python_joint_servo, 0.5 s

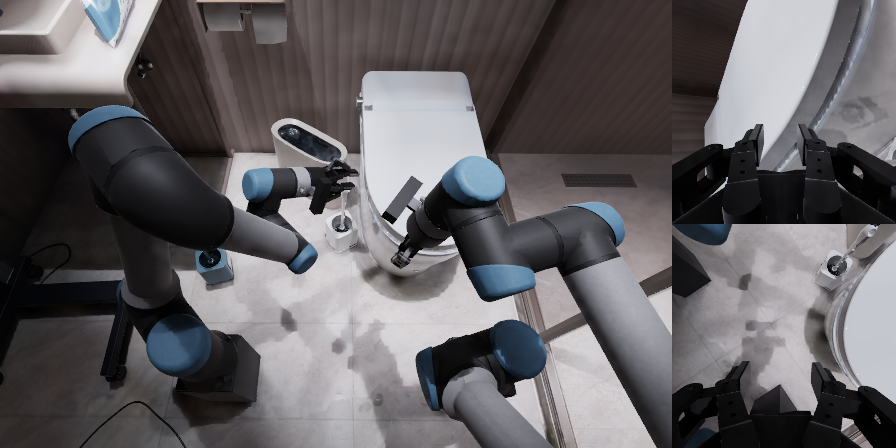R joints -162 -133 126 -93 -83 -37, 179 -118 609, 12 17 -98, 82 -57 0, 55. L joints -226 -70 135 -216 -104 84, 449 -11 488, 42 -78 -47, -42 29 -86, 31. Camera -160 20 1291, 50 1 -86, 1 -100 0
right.servo_j([-2.835, -2.315, 2.191, -1.616, -1.442, -0.648])
right.gripper.move(0.055)
left.servo_j([-3.951, -1.218, 2.351, -3.771, -1.812, 1.470])
left.gripper.move(0.031)

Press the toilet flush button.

left.servo_j([-3.611, -0.936, 1.834, -3.453, -2.101, 1.386])
left.gripper.move(0.000)
